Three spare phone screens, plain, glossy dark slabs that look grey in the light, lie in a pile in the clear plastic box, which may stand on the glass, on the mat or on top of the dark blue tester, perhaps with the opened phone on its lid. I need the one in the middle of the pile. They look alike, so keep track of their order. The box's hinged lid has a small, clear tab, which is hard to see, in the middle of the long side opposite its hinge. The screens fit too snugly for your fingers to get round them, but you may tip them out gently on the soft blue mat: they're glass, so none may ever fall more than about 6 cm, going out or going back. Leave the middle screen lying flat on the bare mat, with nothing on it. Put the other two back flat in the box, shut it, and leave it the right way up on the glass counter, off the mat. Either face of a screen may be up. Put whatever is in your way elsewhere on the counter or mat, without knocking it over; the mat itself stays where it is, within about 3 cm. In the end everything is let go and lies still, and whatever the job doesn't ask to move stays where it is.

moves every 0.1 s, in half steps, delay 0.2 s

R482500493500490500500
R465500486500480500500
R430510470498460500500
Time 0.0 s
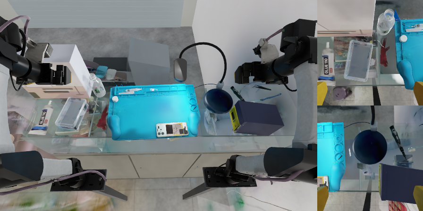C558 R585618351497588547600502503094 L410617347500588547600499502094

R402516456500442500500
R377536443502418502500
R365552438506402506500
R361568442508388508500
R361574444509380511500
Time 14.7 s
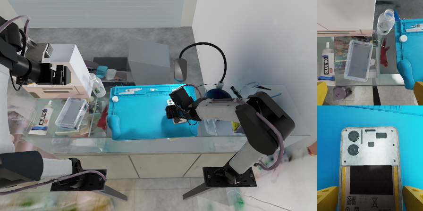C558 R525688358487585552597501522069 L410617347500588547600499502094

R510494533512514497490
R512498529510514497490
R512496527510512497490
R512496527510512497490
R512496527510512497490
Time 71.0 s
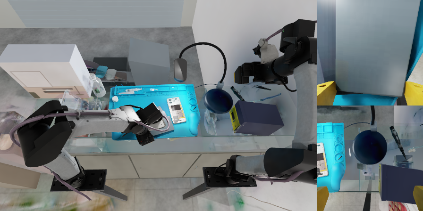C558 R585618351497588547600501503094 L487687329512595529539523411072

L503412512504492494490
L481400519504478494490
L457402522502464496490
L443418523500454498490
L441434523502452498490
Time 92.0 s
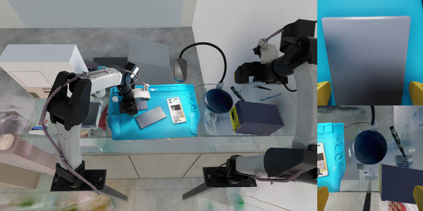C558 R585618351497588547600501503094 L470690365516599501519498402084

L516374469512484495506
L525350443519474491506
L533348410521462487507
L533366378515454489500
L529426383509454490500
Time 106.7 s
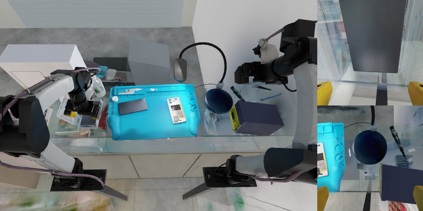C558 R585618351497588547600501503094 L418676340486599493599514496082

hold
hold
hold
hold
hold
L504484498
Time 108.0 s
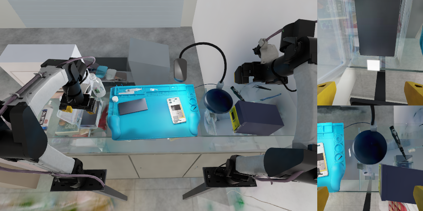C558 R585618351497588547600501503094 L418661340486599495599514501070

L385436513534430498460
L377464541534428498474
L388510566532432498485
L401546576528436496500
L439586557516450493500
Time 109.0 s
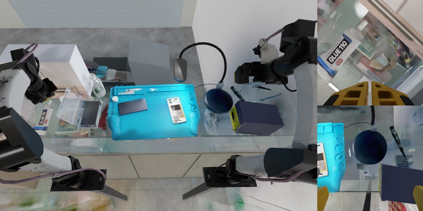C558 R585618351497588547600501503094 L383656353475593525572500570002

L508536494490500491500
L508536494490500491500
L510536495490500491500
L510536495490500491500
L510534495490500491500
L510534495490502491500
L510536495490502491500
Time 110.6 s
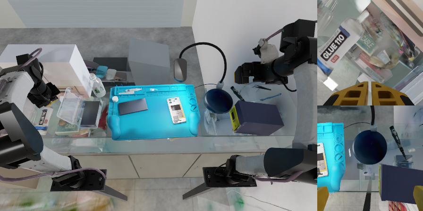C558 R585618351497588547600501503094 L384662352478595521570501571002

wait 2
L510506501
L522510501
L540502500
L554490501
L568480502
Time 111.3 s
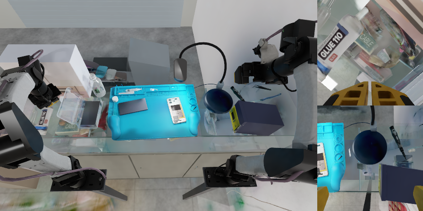C558 R585618351497588547600501503094 L385663352478595521570500571002

L572474494
L572472494504494504500
L570474494504492506500
L568482494504492506500
L566490494504492506500
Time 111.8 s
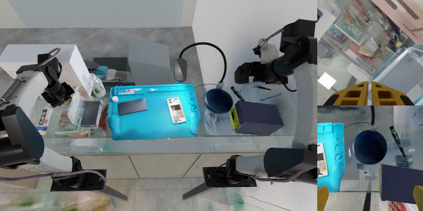C558 R585618351497588547600501503094 L400662353481596520572500569002

L563500492506492504500
L561508489504492504500
L554520493504492504500
L550526499508492506500
L538538498506492506500
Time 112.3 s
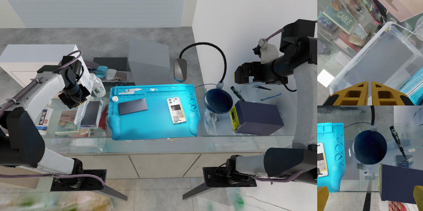C558 R585618351497588547600501503094 L415665352481596519572500569002

L528542496502492506500
L514532497500494506500
L508528496500494506500
L504526498502496506500
L504522498500498506500
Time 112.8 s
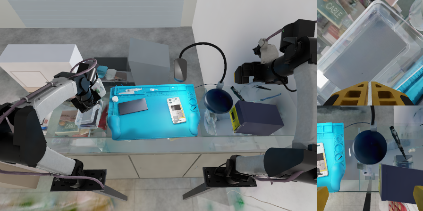C558 R585618351497588547600501503094 L423673352481596521570499571002

L502520496500500506500
L500518498500500506500
L500518498500500506500
L498512498500500506500
L500512498500500506500
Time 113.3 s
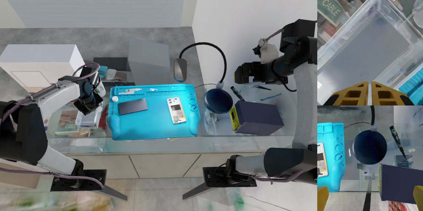C558 R585618351497588547600501503094 L423677352481596521570498572002

L500514498500500506500
L500518496500500506500
L500518494498500506500
L501518490496500506500
L501518488496500504500
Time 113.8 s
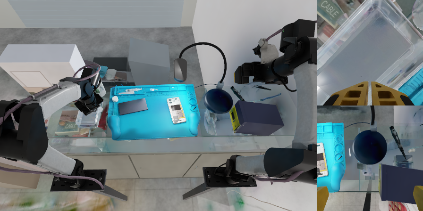C558 R585618351497588547600501503094 L423678353480595523570498572002

L501516488494500504500
L501518488494500504500
L501516488494500504500
L501518488494500504500
L501516488494500504500
L501500488494500504500
L501482488494500504500
L501456482498500504510
L501432484504500502510
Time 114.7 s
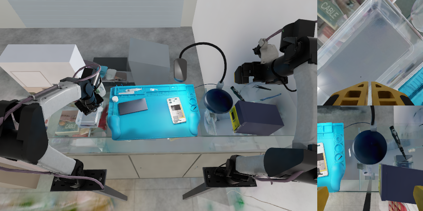C558 R585618351497588547600501503094 L423678353479595523570498572002

L503408478520500501540
L506388472534500500535
L504390458538500500540
L499408444534500502535
L495440450524498505536
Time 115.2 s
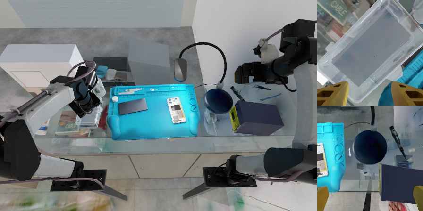C558 R585618351497588547600501503094 L423666346480594526570495571051

L494458462516498505519
L493476478510498507507
L493488486506498506500
L492492492504498506500
L492492492502498506500
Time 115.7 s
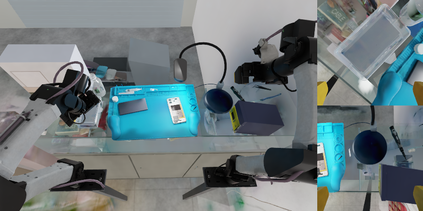C558 R585618351497588547600501503094 L424656339481590539570484570093

L494492494502498506500
L494492494502498506500
L494492494502500506500
L494492494
L496492494
L496492494
L494492494
L494492494
L494492494
L494492494
L494492494
L494492494
L496490496
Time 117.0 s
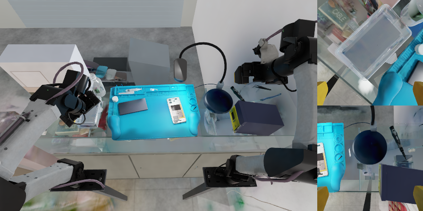C558 R585618351497588547600501503094 L423656338480590538570485570093

L498492498
L498494500
L500496500
L500496500
L500496500
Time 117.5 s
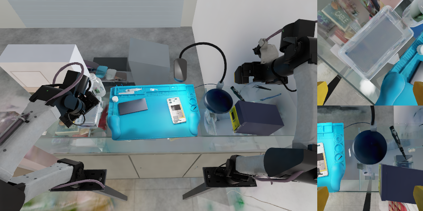C558 R585618351497588547600501503094 L423655338478589539570486570093

L500496500
L500496500
L500496500
L500496500
hold
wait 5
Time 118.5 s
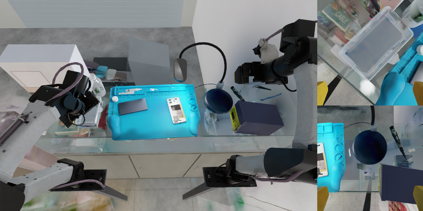C558 R585618351497588547600501503094 L423655338478589539570486570093

hold
hold
hold
hold
hold
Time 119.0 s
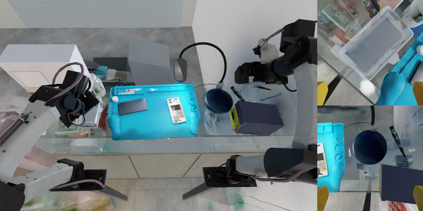C558 R585618351497588547600501503094 L423655338478589539570486570093

done
